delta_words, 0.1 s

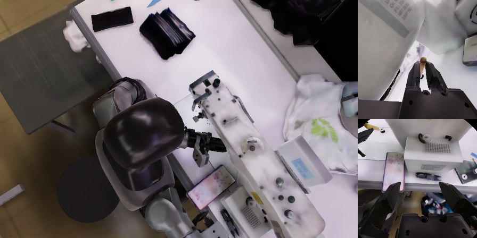R 108 958 -136, 54 74 40, 60 0 -80, 81. L 158 979 101, 98 7 -18, -17 77 -61, 11. Camera 1051, 0 98 19, 100 0 0

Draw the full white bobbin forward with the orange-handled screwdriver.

R right 0 open 1 L right 3 up 3 away 1 tipnear 1 close 11
